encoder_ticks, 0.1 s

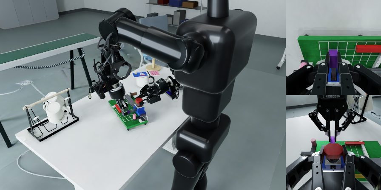R joints 47 -16 -11 90 53 12 19, 304 58 106, 42 82 -38, 89 -45 2, 43. L joints -101 7 62 -72 -69 -12 32, 340 134 68, -10 -23 -97, 90 -43 1, 16. Camera -257 801 704, 50 -69 -52, -81 -59 0
2584,1861,1926,3069,2656,2190,2264,43,904,2129,2756,1224,1259,1908,2412,16

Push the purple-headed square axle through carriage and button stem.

2584,1861,1926,3069,2656,2190,2264,0,901,2122,2751,1219,1254,1913,2412,0
